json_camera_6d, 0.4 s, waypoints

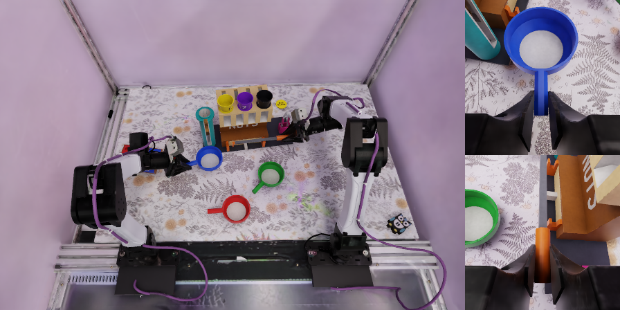R 191 -66 1043, -93 23 29, -13 -94 32, 18. L -162 33 1017, 87 -6 48, 32 82 -48, 16. Camera 967, -2 -50 -86
{"right": {"position": [0.191, -0.066, 1.043], "rotation": [-0.342, -0.257, -0.904, -0.135, -0.938, 0.318], "gripper": 0.018}, "left": {"position": [-0.162, 0.033, 1.017], "rotation": [0.366, -0.576, -0.731, 0.319, 0.816, -0.483], "gripper": 0.016}}

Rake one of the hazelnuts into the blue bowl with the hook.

{"right": {"position": [0.193, -0.051, 1.023], "rotation": [-0.355, -0.297, -0.886, -0.036, -0.943, 0.330], "gripper": 0.000}, "left": {"position": [-0.162, 0.033, 1.017], "rotation": [0.366, -0.575, -0.731, 0.319, 0.816, -0.482], "gripper": 0.000}}
